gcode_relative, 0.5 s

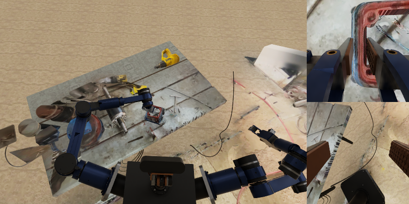R 237 -512 398, 57 -3 -82, -53 -78 -34, 75. L 522 80 88, 38 1 -93, -26 -96 -12, 18. Camera -161 35 1324, 52 1 -85, 4 -100 1

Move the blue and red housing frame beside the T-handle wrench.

T2 G91 G1 X9.4 Y-25.6 Z0.7 A0.1 B0.1 C6.2 S12.1
